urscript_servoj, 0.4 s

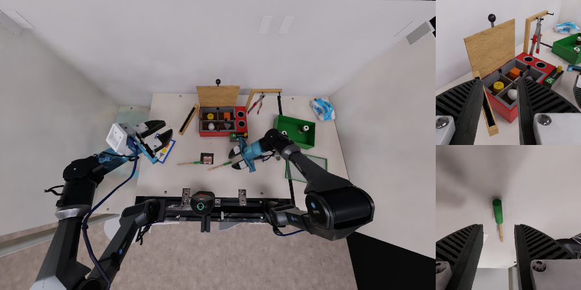R joints 10 98 -51 41 61 58, 220 -96 48, -20 54 -81, -94 -33 1, 30. L joints 17 59 -39 -80 60 101, 295 164 267, 67 -69 -28, -71 -70 -1, 32. Camera 115 -16 691, 28 -1 -96, 2 -100 1
servoj([0.1822, 1.7061, -0.8904, 0.7184, 1.0680, 1.0149]) # right
rq_move(174) # right
servoj([0.2942, 1.0384, -0.6814, -1.3984, 1.0519, 1.7611]) # left
rq_move(169) # left

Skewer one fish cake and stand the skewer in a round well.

servoj([0.2342, 1.7490, -0.8553, 0.7659, 0.9746, 0.9702]) # right
rq_move(176) # right
rq_move(168) # left
